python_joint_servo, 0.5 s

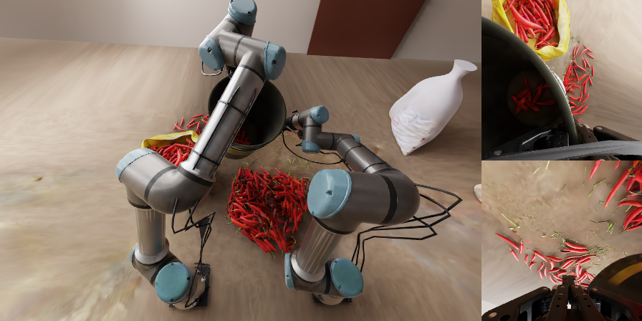R joints 81 -75 101 -149 -60 -46, 705 -147 273, 54 41 -73, -69 72 -11, 3. L joints 53 -67 34 -73 -69 37, 665 90 571, 43 14 -89, 84 29 45, 8. Camera -75 68 985, 62 -1 -79, -2 -100 0
right.servo_j([1.411, -1.315, 1.761, -2.592, -1.054, -0.809])
right.gripper.move(0.003)
left.servo_j([0.930, -1.170, 0.585, -1.271, -1.196, 0.652])
left.gripper.move(0.008)

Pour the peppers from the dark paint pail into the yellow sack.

right.servo_j([1.546, -1.152, 1.788, -3.021, -0.963, -0.411])
right.gripper.move(0.000)
left.servo_j([1.097, -1.310, 0.862, -1.814, -1.329, 1.283])
left.gripper.move(0.000)
